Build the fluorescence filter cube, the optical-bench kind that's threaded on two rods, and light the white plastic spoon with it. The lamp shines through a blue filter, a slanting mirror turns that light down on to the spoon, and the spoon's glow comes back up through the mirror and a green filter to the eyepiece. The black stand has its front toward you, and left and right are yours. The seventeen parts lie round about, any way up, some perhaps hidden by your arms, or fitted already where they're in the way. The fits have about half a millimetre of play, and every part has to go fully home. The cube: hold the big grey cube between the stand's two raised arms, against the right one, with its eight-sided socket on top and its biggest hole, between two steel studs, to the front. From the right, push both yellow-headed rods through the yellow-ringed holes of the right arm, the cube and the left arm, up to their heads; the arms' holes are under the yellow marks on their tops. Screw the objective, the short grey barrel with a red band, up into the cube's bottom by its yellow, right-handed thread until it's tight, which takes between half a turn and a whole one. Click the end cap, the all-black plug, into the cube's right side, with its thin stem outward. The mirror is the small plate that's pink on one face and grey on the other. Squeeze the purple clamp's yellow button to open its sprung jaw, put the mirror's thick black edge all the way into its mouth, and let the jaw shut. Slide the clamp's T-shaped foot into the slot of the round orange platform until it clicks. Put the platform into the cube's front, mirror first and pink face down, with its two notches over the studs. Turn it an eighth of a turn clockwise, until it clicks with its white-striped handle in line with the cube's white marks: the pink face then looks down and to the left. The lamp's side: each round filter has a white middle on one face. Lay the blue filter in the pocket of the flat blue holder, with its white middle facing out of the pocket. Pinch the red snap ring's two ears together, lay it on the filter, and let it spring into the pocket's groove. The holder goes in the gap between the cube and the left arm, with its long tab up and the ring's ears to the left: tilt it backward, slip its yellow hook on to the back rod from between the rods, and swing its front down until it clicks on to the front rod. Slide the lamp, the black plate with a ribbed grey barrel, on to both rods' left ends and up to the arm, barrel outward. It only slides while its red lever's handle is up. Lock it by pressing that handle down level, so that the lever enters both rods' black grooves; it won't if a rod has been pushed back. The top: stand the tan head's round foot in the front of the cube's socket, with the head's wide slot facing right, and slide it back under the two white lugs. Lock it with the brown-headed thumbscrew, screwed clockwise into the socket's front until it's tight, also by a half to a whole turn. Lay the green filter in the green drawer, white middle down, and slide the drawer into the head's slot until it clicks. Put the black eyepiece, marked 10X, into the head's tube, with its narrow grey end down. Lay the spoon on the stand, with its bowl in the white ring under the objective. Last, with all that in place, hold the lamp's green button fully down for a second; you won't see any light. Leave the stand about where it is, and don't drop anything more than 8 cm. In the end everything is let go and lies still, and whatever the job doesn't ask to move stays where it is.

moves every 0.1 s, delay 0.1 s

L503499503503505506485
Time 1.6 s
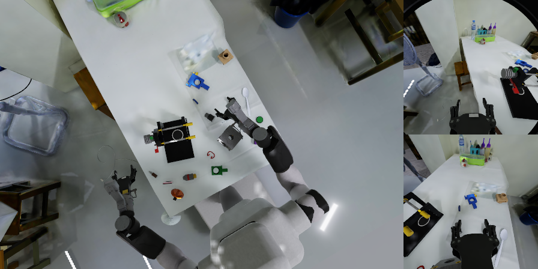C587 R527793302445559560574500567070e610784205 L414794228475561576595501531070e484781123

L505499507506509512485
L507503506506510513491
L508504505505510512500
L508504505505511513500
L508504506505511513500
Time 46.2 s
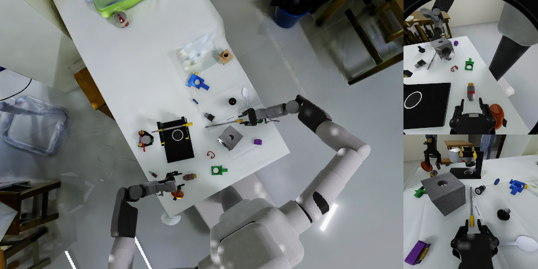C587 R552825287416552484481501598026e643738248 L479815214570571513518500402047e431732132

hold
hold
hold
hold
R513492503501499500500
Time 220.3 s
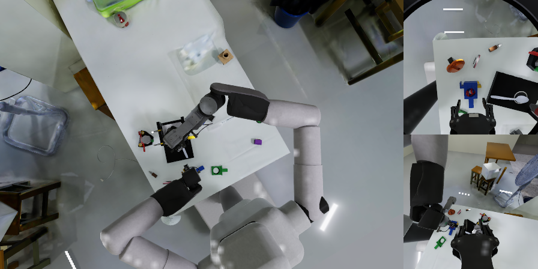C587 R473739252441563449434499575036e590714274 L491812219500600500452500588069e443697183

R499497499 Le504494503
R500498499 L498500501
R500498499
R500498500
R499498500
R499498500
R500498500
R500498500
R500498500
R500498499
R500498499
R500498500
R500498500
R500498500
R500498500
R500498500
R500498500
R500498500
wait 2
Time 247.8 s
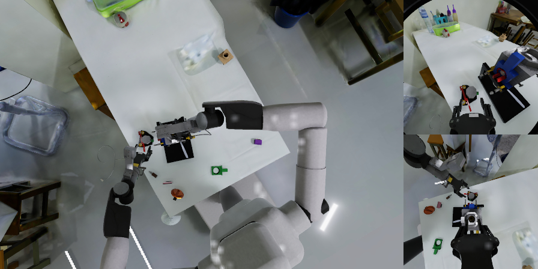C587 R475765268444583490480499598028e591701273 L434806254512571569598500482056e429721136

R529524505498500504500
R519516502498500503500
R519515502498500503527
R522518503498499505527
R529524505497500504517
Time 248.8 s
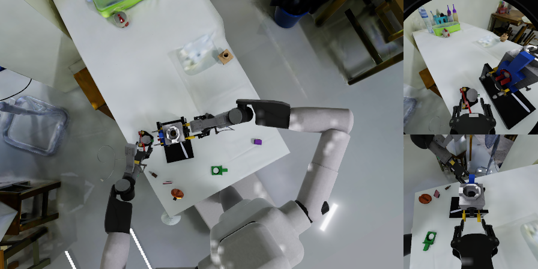C587 R496785273433573487480499598053e616712270 L434809258512571570598500483056e429723140

R510518501 L503509508
R506516501500500502500 L502506507
R506517501 L502506506
R505514501 L501504505
R504510501499500501500 L501503504
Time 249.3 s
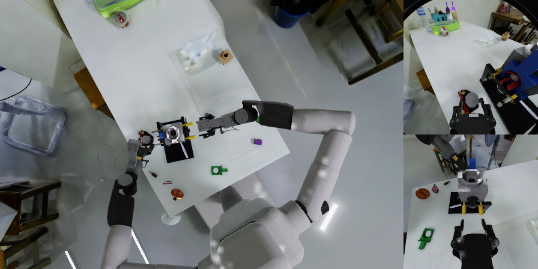C587 R501794273432572486480500598053e620715269 L435814261512571570598500482056e429725145

R503508501 L502503504
R503507501 L502502503
R502505501 L501502503
R502505501 L501502503
R502505501 L501502503
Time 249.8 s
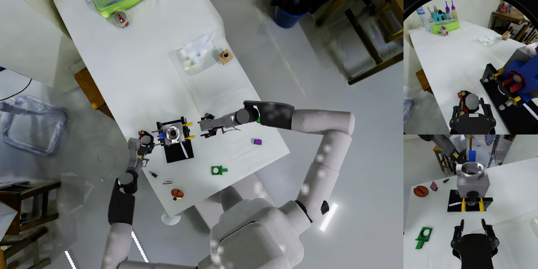C587 R503798273431571486480501598053e620717269 L435815263512571570598500482056e430726147

R501504501 L501501503
Re502505499 L501500502501501500460
Re502505499 L502500501501501500460
R499498500 L501500500500500500460
L501500500500500500461
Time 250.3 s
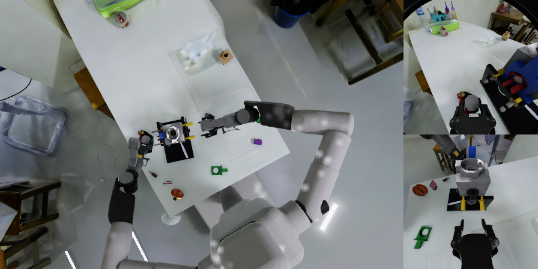C587 R503800274431571486480501598053e621719269 L435815264513570570598500482040e430726147

R499498500 L501500500500500500461
R499498500 L501500500500500500461
R499498500
R498498500
R498498500
R499498500
R499498500
R499498500
R498498500
R498498500
R499499500
hold
L499479500500500495490
L498458499500499491490
L492460503502497488490
L491476504503496484490
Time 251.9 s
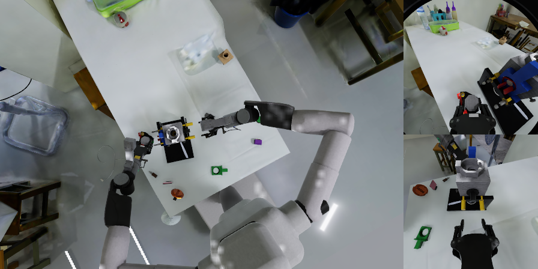C587 R503800274431571486480501598053e621719269 L436807262519570569598490483040e429724145

L490491499501496483490
L488493499500495483490
L489492500501495482490
L490491500501496482490e502511501
L491492500501496482490e502512502
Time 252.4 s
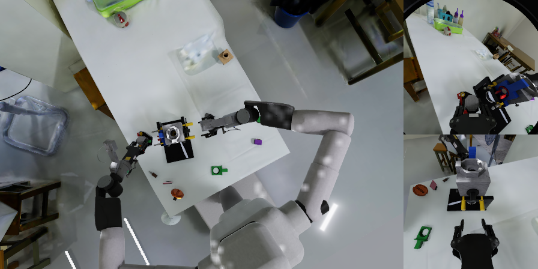C587 R503800274431571485480501598053e621719269 L433802262536560572590459489040e429725144

L492491501501495482490
L493493500500496482490
L493492500501496482490
L493492501501496483490
L494493500501496482490
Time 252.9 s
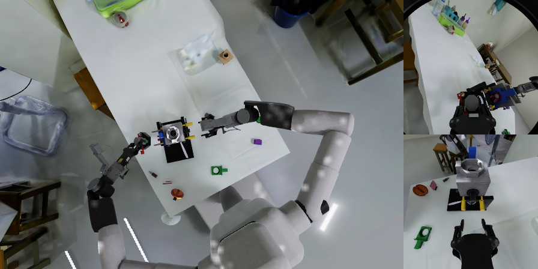C587 R503800274431571485480501598053e621719269 L431798261549545575572431495040e430730146

L495492501501496482490
L495493500500496482490
L496492501501496482490
L496493501501496482490
L497493501500496482490
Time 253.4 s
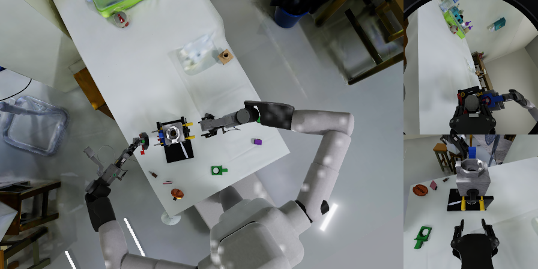C587 R503800274431571485480501598053e621719269 L430795260556527578545411498040e432735150

L497493501500496482490
L498492501501496482490e507516503
L498492500501496482490e507517502
L498491500502495481490
L498492501501495481490
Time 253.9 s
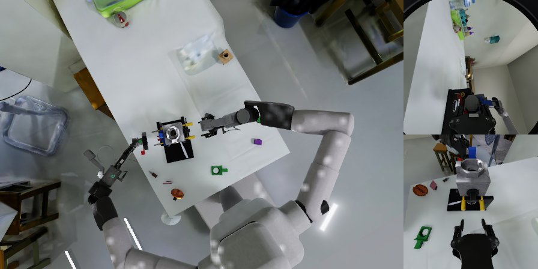C587 R503800274431571485480501598053e621719269 L429791260557508582513401500040e435741153

L499496501500498489490
L499498501
L498497501
L499496501
L499496501
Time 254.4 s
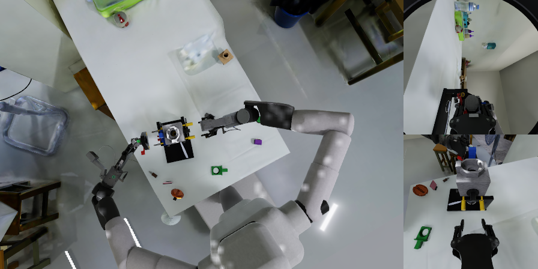C587 R503800274431571485480501598053e621719269 L429790260555501584500400501040e436744153

L499497501
L498497501
L498497501
L499498501
L499498501
L499498501
L499498501
L499498501
L499498501
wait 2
R497500500500500501500
R494499500
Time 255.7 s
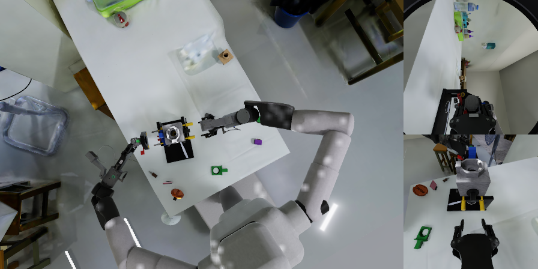C587 R503800274431571485480501598053e620719269 L429790260555500584500400500040e436744153

R493500499
R493501498
R494502498
R494502498
R495502499
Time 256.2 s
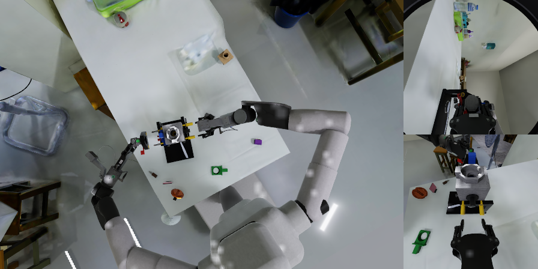C587 R499799273430570485480500598053e618719270 L429790260555500584500400500040e436744153

R495502498
R495502498
R496502498
R496502499
R495503498
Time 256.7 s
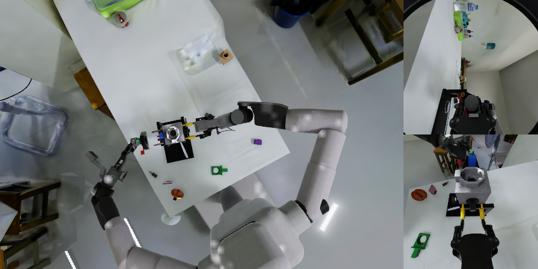C587 R496799273430570485480500598053e616719270 L429790260555500584500400500040e436744153

R495503498
R498502498
R500500500
hold
hold
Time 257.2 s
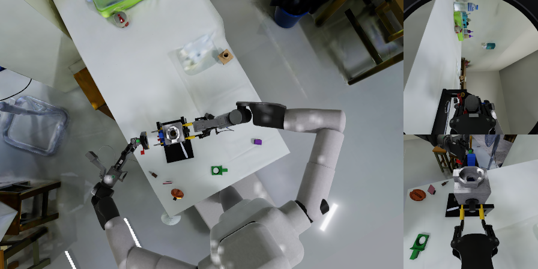C587 R496799273431571486480501598054e614720271 L429790260555500584500400500040e436744153

hold
L503500501
L506500501
L507499501
L507500500500499501490
L507500501
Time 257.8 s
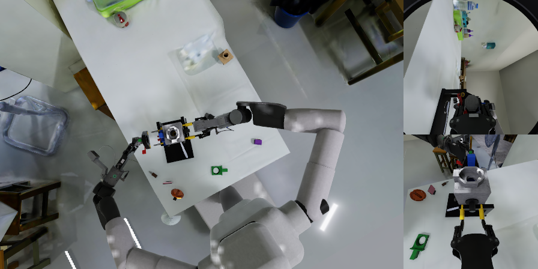C587 R496799273431571486480501598054e615720271 L431789261555500584501400500040e436743152

L507500500
L507501501
L507501501
L507500501
L504500500
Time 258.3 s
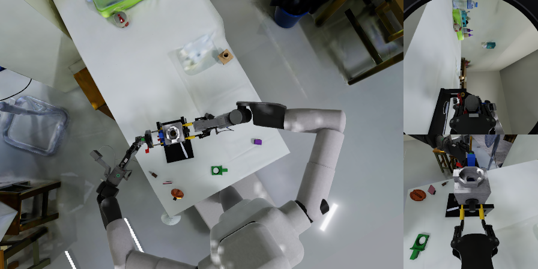C587 R496799273431571486480501598054e615720271 L435789262554500584501400500040e435743149

L504501500
L506501500
L508501500
L508500501
L505500501
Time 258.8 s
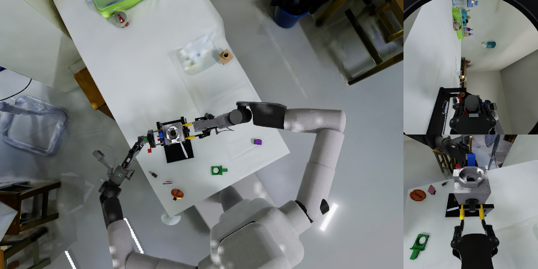C587 R496799273431571486480501598054e615720271 L437789262554501584501400500040e435743148

L504500501
L505500501e502506494
L507500501e503506494
L507500501
L505500501
